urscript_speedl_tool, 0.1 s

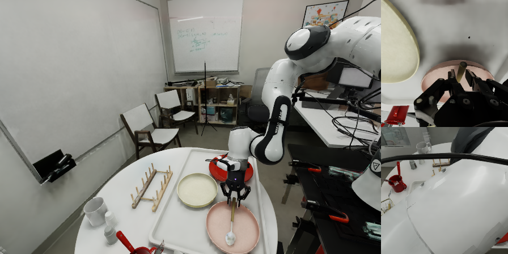R 146 621 457, -13 92 -37, 94 0 -33, 30. Camera 670, -3 44 90, 100 7 0

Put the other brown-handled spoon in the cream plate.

speedl(in_tool([-0.126, -0.040, -0.150, 0.10, 0.01, 0.37]), a=5)
rq_move(168)
